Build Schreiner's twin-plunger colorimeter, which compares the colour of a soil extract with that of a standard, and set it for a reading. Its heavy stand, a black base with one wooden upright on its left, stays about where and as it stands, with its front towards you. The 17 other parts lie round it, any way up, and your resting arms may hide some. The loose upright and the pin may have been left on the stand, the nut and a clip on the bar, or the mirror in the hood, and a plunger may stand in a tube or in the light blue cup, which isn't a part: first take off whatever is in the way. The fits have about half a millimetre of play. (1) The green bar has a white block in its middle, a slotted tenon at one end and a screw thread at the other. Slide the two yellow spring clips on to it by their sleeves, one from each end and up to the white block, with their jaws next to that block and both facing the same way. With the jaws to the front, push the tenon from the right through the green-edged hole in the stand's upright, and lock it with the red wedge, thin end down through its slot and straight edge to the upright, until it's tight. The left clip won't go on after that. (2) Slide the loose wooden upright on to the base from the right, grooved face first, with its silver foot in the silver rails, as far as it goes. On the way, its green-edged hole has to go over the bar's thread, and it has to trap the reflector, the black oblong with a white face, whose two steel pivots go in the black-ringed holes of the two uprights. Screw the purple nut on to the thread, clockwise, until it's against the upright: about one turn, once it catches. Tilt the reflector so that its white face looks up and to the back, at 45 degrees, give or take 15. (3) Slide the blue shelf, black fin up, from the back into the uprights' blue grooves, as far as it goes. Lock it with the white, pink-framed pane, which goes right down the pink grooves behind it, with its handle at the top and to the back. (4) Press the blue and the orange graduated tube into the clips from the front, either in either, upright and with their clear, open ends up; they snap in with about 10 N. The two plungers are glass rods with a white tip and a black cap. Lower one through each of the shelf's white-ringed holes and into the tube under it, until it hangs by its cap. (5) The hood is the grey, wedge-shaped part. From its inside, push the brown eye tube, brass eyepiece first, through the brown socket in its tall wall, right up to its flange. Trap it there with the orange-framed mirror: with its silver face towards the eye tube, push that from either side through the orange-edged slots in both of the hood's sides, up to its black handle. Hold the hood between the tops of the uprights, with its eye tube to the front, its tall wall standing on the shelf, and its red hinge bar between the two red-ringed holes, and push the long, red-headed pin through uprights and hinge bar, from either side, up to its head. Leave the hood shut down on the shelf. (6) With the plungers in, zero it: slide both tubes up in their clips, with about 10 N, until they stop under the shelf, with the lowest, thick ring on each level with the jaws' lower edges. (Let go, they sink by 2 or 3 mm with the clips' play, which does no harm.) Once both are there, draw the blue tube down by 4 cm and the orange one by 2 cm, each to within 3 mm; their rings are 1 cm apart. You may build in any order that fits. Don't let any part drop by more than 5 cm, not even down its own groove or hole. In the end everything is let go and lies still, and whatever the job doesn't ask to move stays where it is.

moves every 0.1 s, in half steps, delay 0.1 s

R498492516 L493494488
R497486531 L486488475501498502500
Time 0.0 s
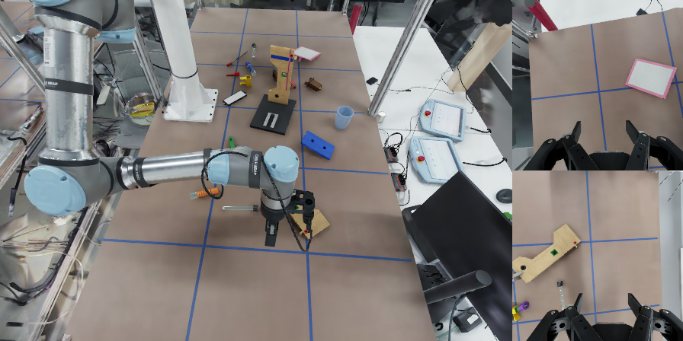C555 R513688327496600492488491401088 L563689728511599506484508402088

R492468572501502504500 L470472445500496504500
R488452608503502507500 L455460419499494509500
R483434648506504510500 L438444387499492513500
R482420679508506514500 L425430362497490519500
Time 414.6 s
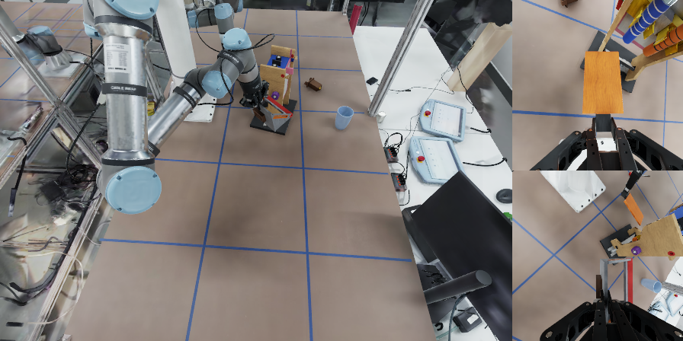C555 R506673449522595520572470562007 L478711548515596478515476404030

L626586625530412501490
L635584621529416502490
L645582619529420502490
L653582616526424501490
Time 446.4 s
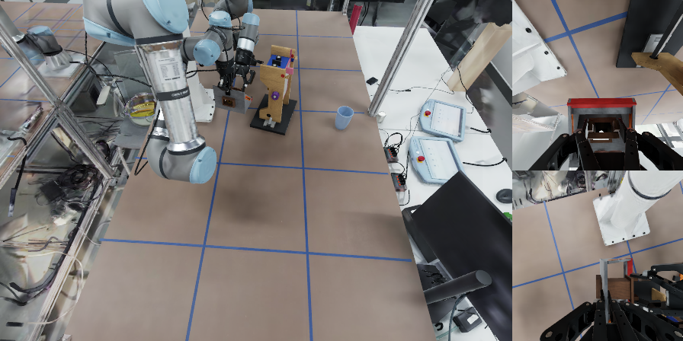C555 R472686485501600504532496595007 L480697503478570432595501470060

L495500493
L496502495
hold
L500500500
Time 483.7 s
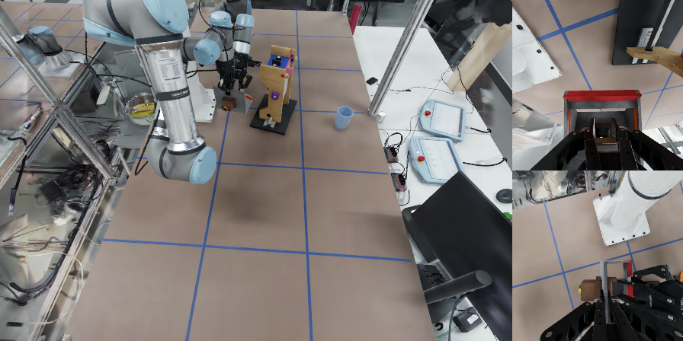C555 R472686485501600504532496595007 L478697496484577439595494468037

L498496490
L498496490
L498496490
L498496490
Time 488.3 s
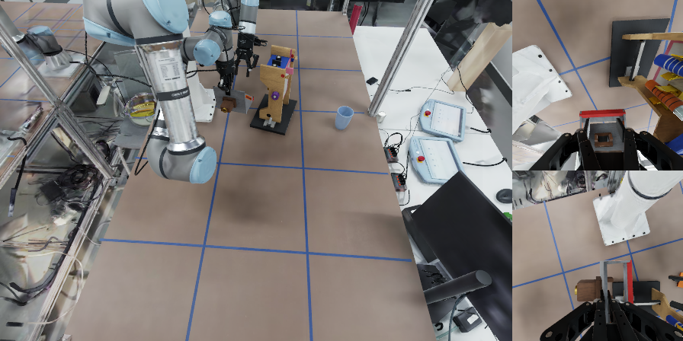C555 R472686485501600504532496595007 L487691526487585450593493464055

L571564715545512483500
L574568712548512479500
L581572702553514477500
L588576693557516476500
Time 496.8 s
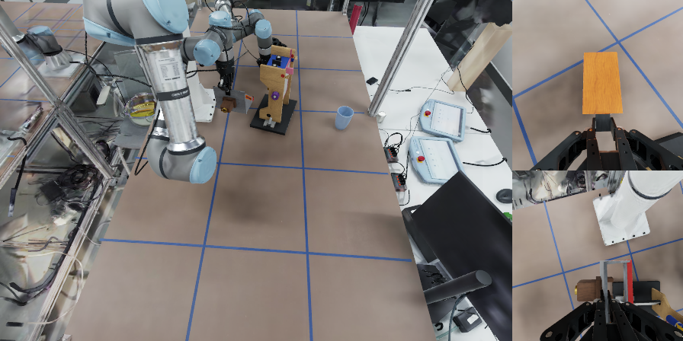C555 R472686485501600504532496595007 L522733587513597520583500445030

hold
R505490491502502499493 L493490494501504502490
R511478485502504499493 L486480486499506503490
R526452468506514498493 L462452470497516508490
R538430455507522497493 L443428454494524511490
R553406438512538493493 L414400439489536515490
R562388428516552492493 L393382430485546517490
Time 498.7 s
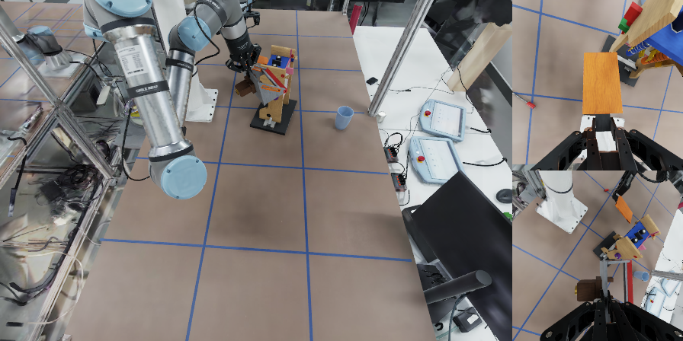C555 R497641456523595519585471544007 L479680557493599484508485401030

R507486491 L451372414457594500490
R505494496 L468374412455594496490
R501498497 L483380408455594494490
L497386405453594490490
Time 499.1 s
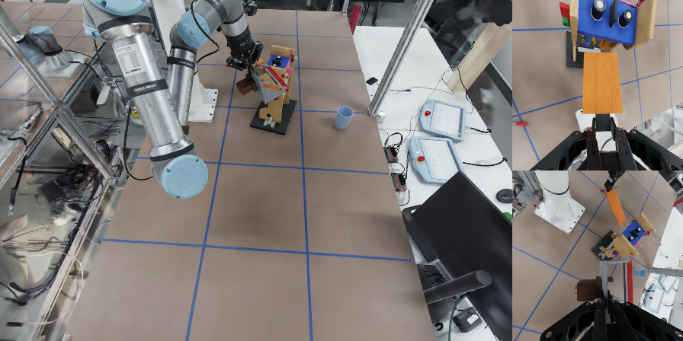C555 R498639455524595519586470542007 L473665547484595472470468410030

L515396400455590490490
L528404395454586488490
L539420392459576488490
L548434391461568487490
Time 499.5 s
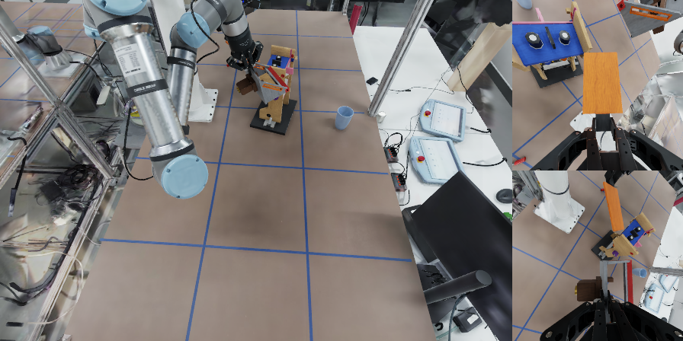C555 R498639455524595519586470541007 L474652535475589462439455435030

L548454397470550490490
L546470405477536492490
L541484417485522495490
L534492429492512497490
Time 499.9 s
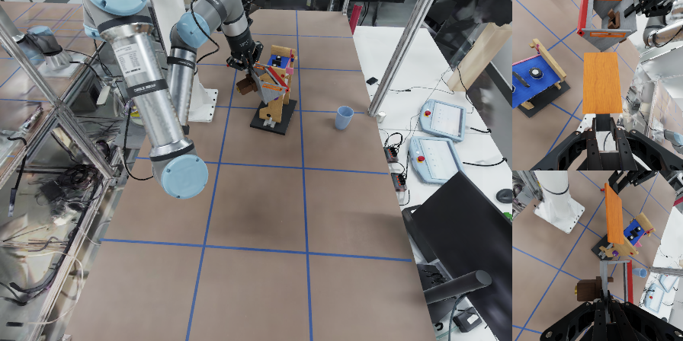C555 R498639455524595519586470541007 L479646523469585457424451457030

L523496450496506500490
L515498468
L508498482
L503498490
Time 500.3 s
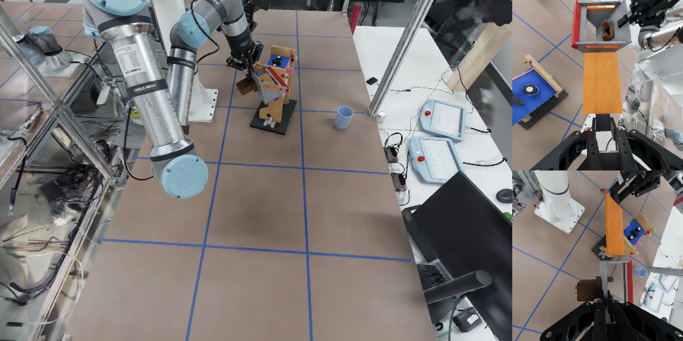C555 R498639455524595519586470541007 L482646517468584456422450461030

L502498495
hold
hold
hold
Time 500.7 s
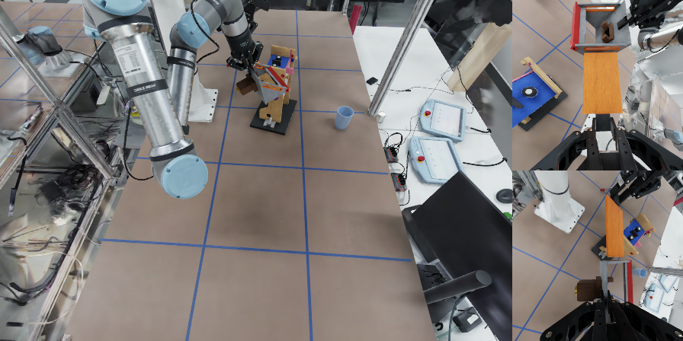C555 R498639455524595519586470541007 L483645516468584456422450462030

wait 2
L496496501
L494494500
L494494500
L496496500
L496498500
hold
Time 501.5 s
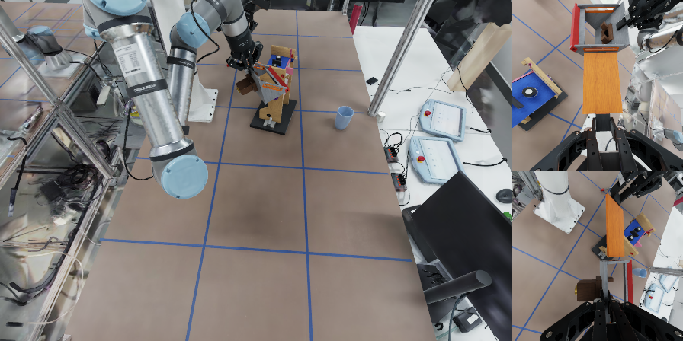C555 R498639455524595519586470541007 L483645516468584456422450462030

hold
hold
hold
hold
hold
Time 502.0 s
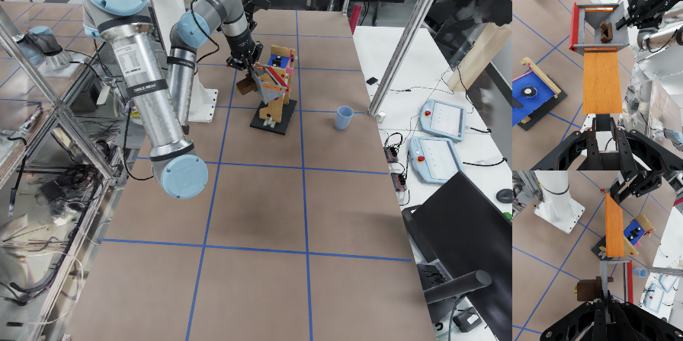C555 R498639455524595519586470541007 L482644516468584456422450462030

hold
L502498499
L503498497
L504498494
L506498493
L506498493
L506498493
L507498495
L507500495
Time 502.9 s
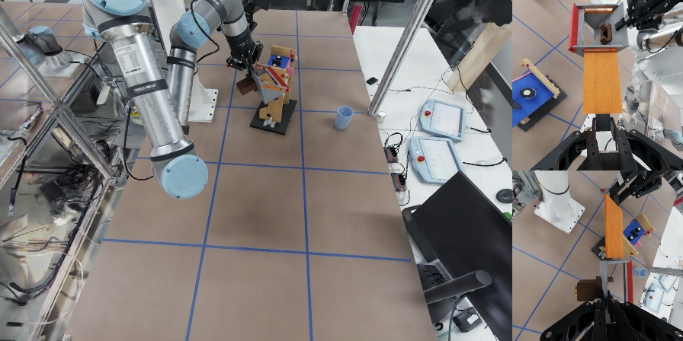C555 R498639455524595519586470541007 L482644515468584456422450462030

L506500493
L508500493
L508500493
L508500493
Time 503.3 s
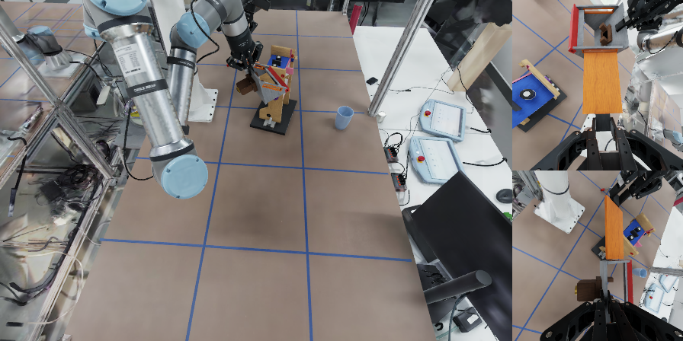C555 R498639455524595519586470541007 L483644514468584456422450462030

L506498493
L506498493
L506498493
L508498493
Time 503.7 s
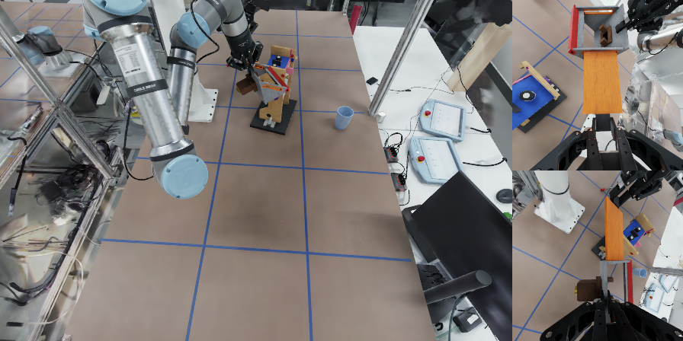C555 R498639455524595519586470541007 L483644513468584456422450462030

L508500493
L500500500
L500500500
L499498503
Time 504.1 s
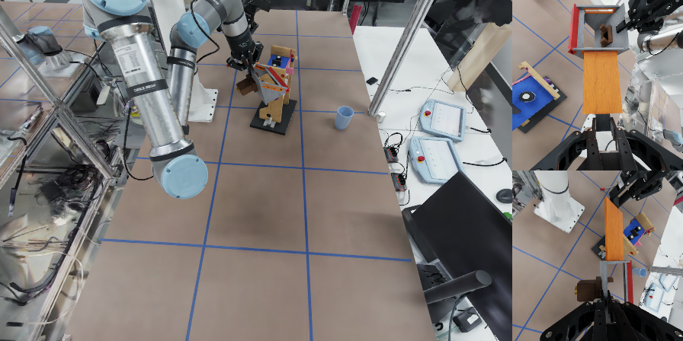C555 R498639454524595518586470541007 L483644512468584456423450461030

L498498505
L498500507
L498502507
L498502507
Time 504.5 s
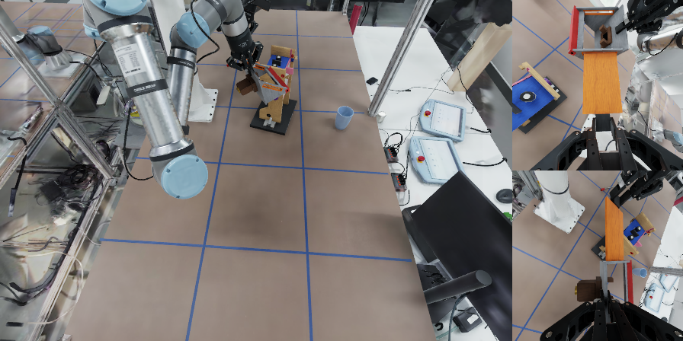C555 R498639455524595519586471541007 L483644513468584456422450462030

L500502506
L500502504
L501502504
L501502502
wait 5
L498500507
L494500513
L494500513
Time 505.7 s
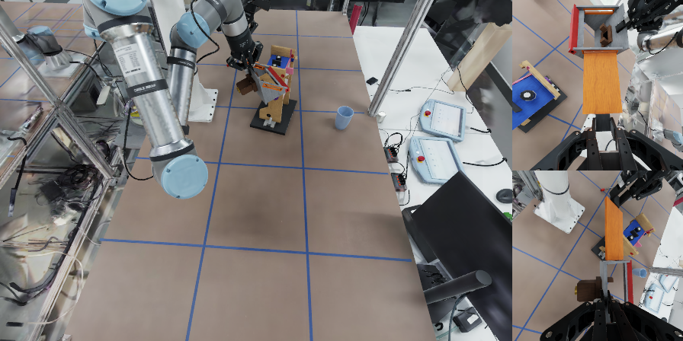C555 R498639455524595519586470541007 L483644514468584456422450462030

L495500510
L498500505
hold
hold
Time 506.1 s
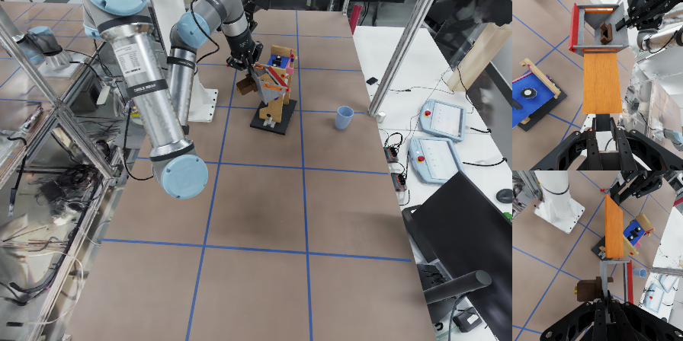C555 R498639455524595519586470541007 L482644515468584456422450462030

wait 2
L501500497497500499490
L503500497495498498490
L502498495
L502500495
L502500493
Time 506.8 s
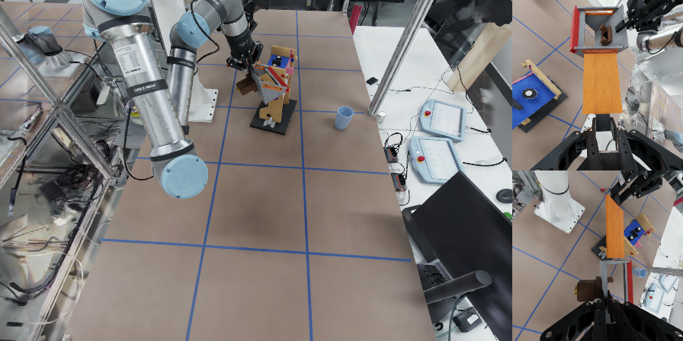C555 R498639455524595519586470541007 L483644515469583454422450462030

L502500493
L503500492
L503500492
L503500490
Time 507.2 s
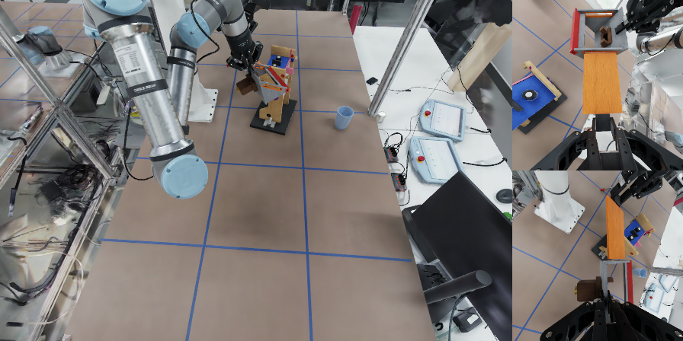C555 R498639455524595519586470541007 L483644514469583454422450462030

L503498490
L503498490
L503498490
L503498490
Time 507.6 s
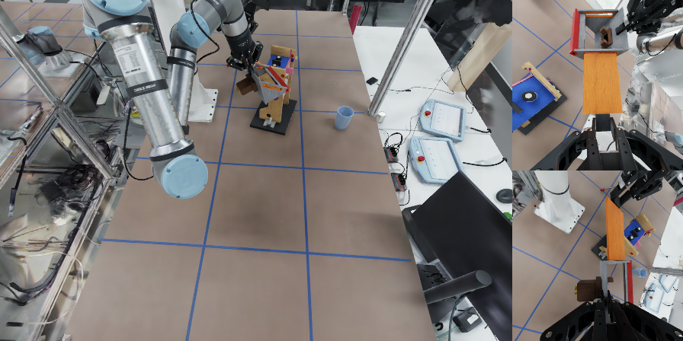C555 R498639455524595519586470541007 L484645513469583454422450462030

L503498490
L503498490
L503498490
L503498492
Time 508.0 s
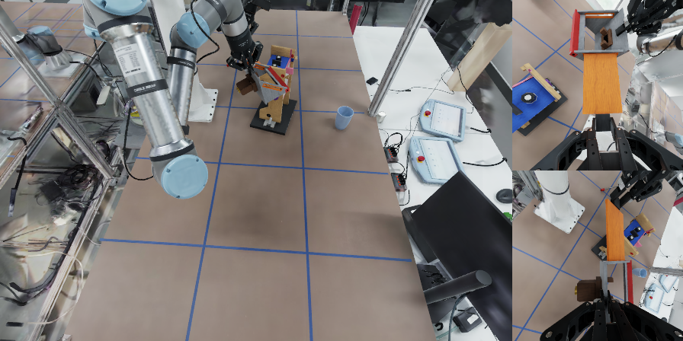C555 R498639455524595519586470541007 L484645513469583454422450462030

L502498493
L502498495
L501498497
hold
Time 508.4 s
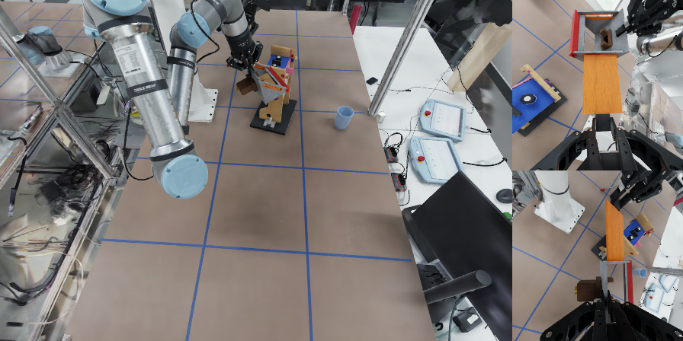C555 R498639455524595519586470541007 L484645512469583454422450462030

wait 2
L503498492
L506498487
L510498481
L512498476
L513500473
L513500473
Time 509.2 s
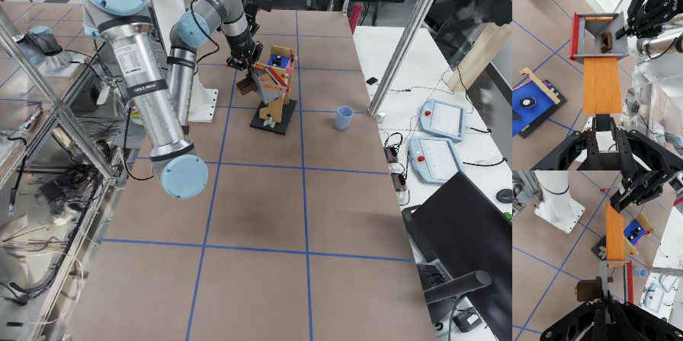C555 R498639455524595519586470541007 L485644510469583454422450462030

L513500473
L515500473
L514500471
L514500471
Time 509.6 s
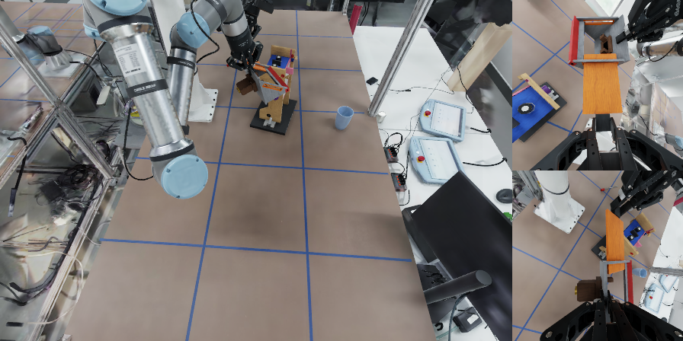C555 R498639455524595519586470541007 L487644506469583454422450462030

L514500471
L514502471
L515502473
L515502473
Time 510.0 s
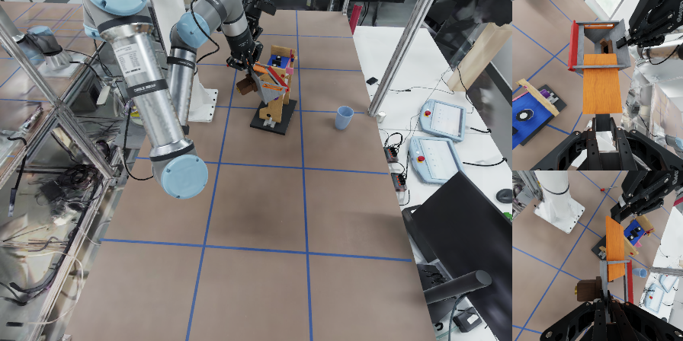C555 R498639455524595519586470541008 L489644503469583454422450462030

L515500473
L515500473
L514500471
L514500471
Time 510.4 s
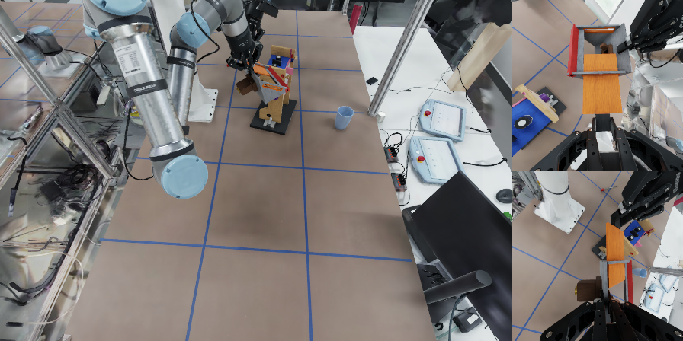C555 R498639455524595519586470541007 L490644499469583454422450462030

L514500471
L515500473
L515502473
L515502473
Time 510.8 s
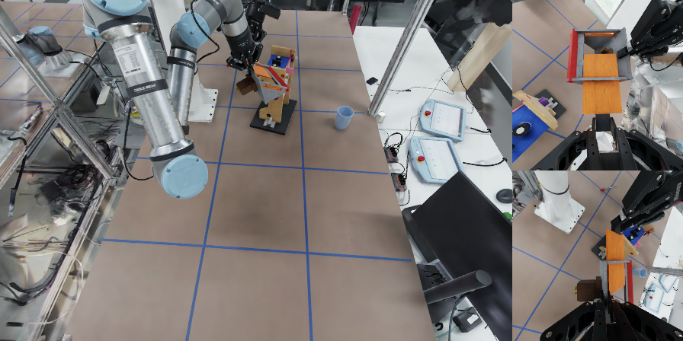C555 R498639455524595519586470541007 L492644496469583454422450462030

L515502473
L514500471
L514500471
L514500471
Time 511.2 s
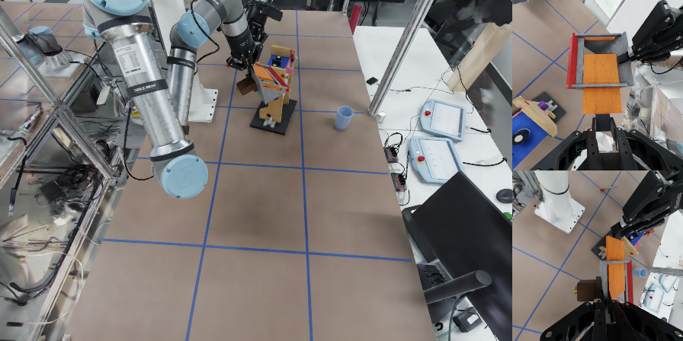C555 R498639455524595519586470541007 L494645492469583454422450462030

L515500473
L515500473
L515500473
L515502473
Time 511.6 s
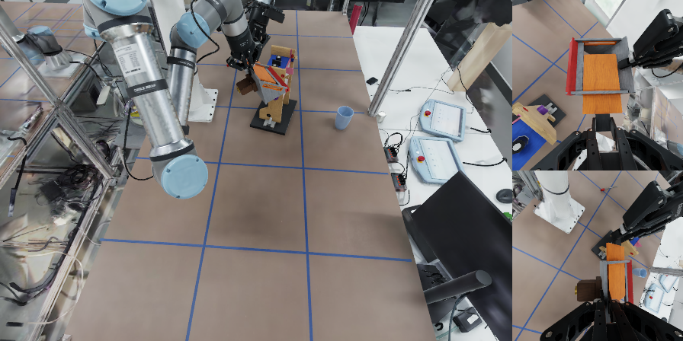C555 R498639455524595519586470541007 L495645489469583454422450462030

L513502473
L512502471
L513500473
L513500473
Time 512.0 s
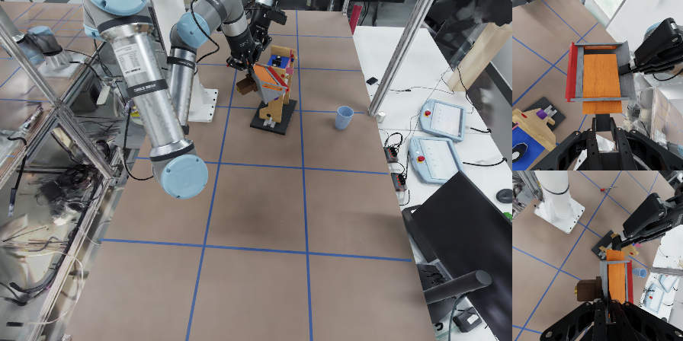C555 R498639455524595519586470541007 L497645486469583454422450462030

L510500481
L508500486
L503500492
L503500497
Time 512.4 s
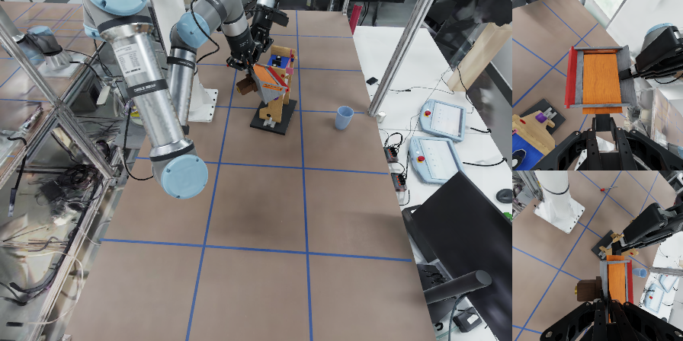C555 R498639455524595519586470541007 L498645483469583454422450462030

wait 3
L501500497
L503500497
L502500495
L502500493
L502500495
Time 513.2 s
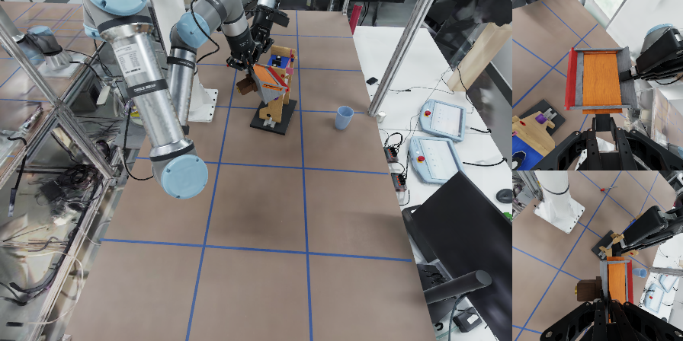C555 R498639455524595519586470541007 L499645482469583454422450462030

L502502495
L502502495
L503502492
L503502492
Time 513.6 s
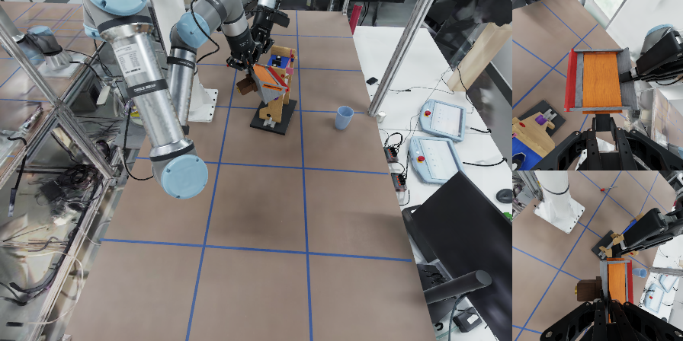C555 R498639455524595519586470541007 L499645482469583454422450462030

L503500492
L502500493
L502500495
L502500495
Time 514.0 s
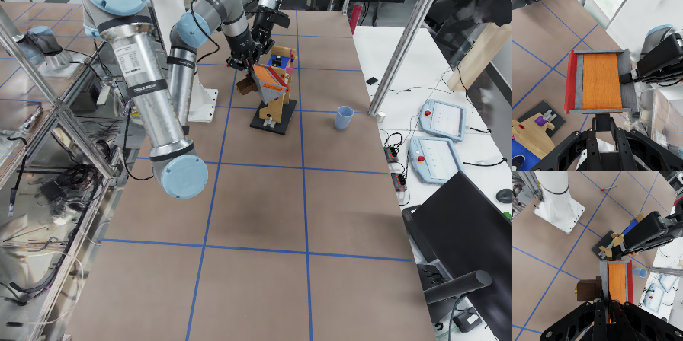C555 R498639455524595519586470541007 L499645481469583454422450462030

L503500492
L503500492
L503500492
L502500495
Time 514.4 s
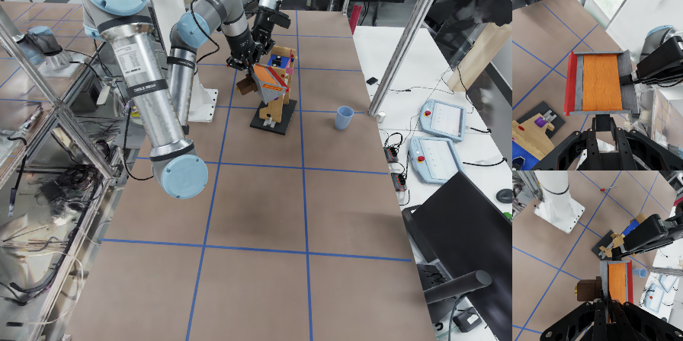C555 R498639455524595519586470541007 L500645480469583454422450462030

L500500500
L500500500
L499500503
L500500504
L500500504
L500500504500500500522
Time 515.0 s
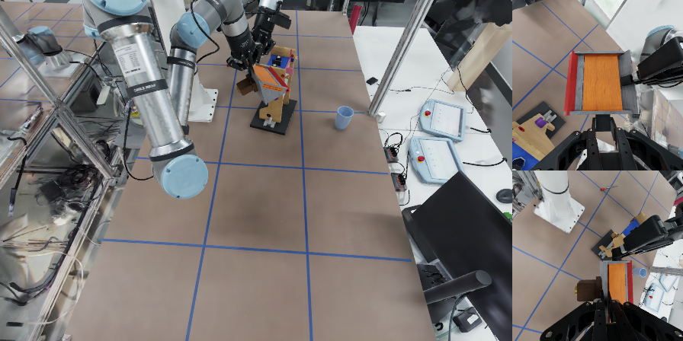C555 R498639454524595518586470541007 L500645480469583454422450462030

L499500503500500500522
L499500503500500500522
L499502503500500500522
L499502503500500500517
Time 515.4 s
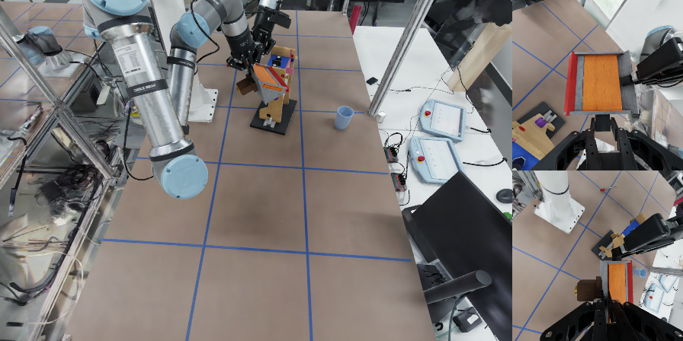C555 R498639455524595519586470541007 L500645480469583453422450462042

L499504503
hold
hold
hold
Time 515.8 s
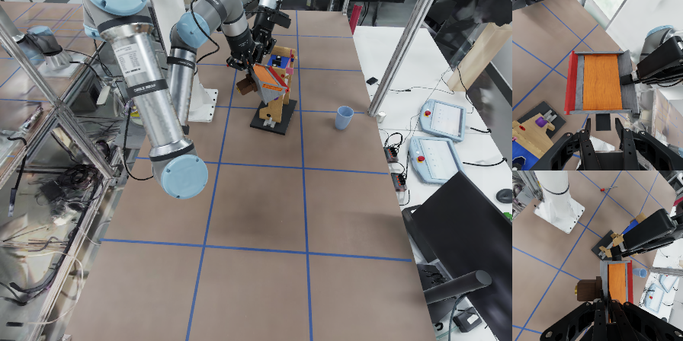C555 R498639455524595519586470541007 L500645480469583454422450462052

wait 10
L506486509
L509472518
L517450528
L527430537500498500500
L526434550504488499500
L521440560506480498500
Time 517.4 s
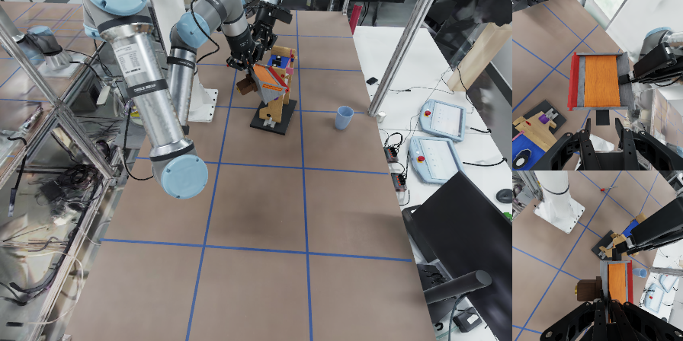C555 R498639455524595519586470541007 L501641483469583454422450462052

L506474588510466494500
L492506612514454492500
L476542636516444492500
L461568653518438491500
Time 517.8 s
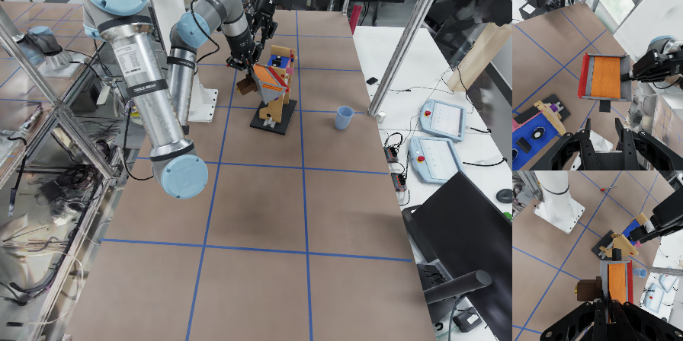C555 R498639455524595519586470541007 L503636492476585453427453451052

L449588662518436491500
L445598666520434490500
L438606666520434490500
L436608667520434490500
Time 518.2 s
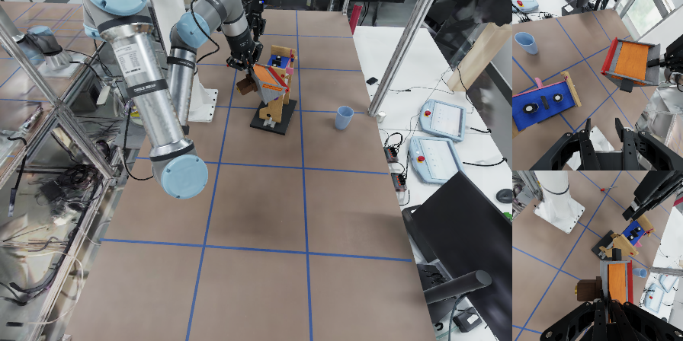C555 R498639455524595519586470541007 L497646511492589456441460430052

L436610665520432490500
L434610666520432490500
L433610664520432490500
L433608664520432490500
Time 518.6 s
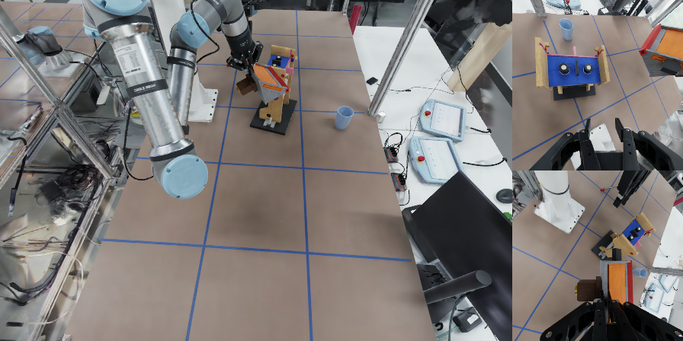C555 R498639455524595519586470541007 L489660530507593464462469413052

L431606664520432490500
L431606664520434490500
L431604664520434490500
L431602664520434490500
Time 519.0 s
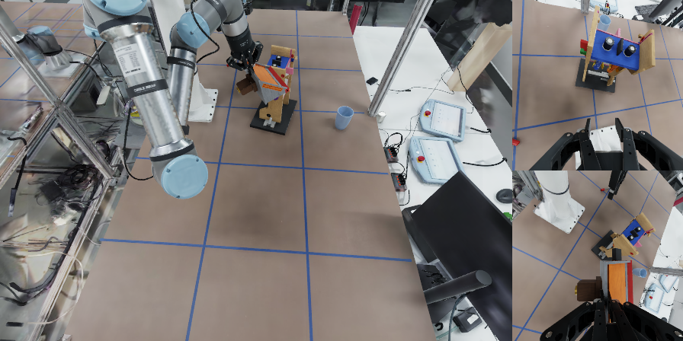C555 R498639455524595519586470541007 L481673549519595476487478403052

L431600664520432490500
L431598664519432488500
L433598664519432488500
L434596666519434488500
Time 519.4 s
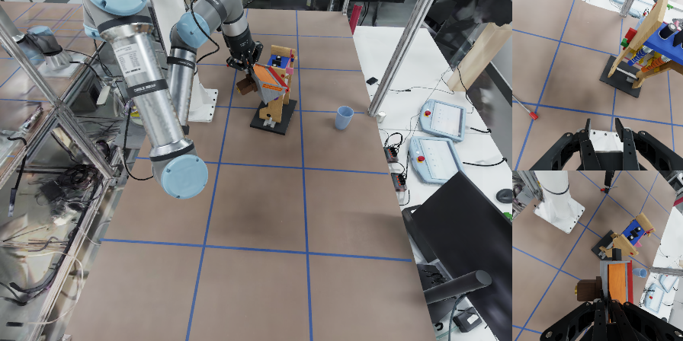C555 R498639455524595519586470541007 L472686569527596491515486402052

L434596666519434488500
L434596666520434490500
L434596667520434490500
L434596667520434490500
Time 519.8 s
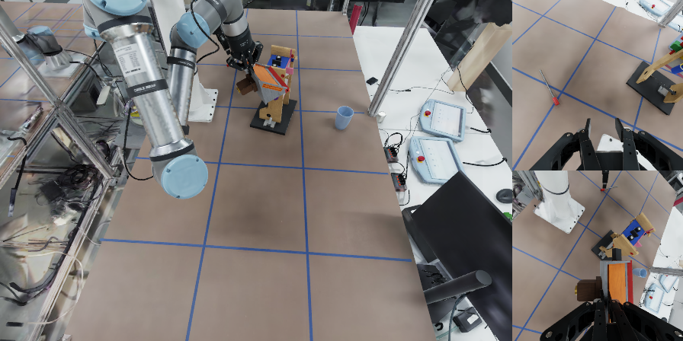C555 R498639455524595519586470541007 L464698589532595507541493409052

L437600669520434490500
L440604670522434489500
L449610662520436490500
L459614653520438490500
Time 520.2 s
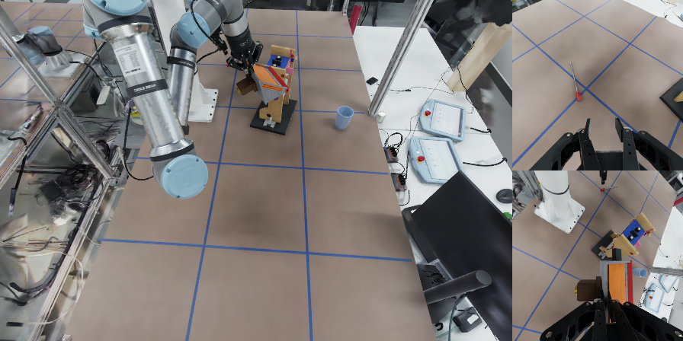C555 R498639455524595519586470541007 L456710608531592523564498423052

L480612626516450492500
L497610602512462493500
L508594574509476494500
L515578554505486496500
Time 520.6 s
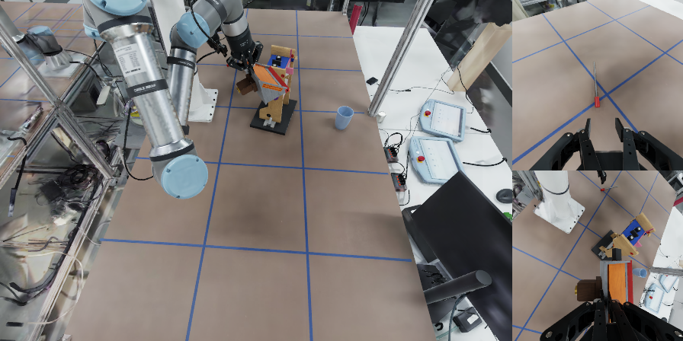C555 R498639455524595519586470541007 L452723624528589536579500439052

L514554535504492499500
L511532522
L508518514
L506508509
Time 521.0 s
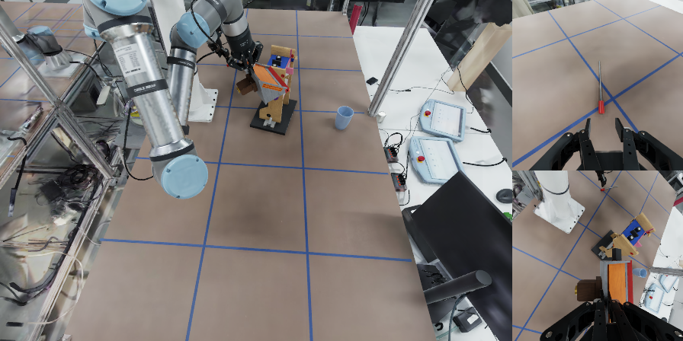C555 R498639455524595519586470541007 L454731629527588539582500443052

L504504505
L503502503
L503500503
hold
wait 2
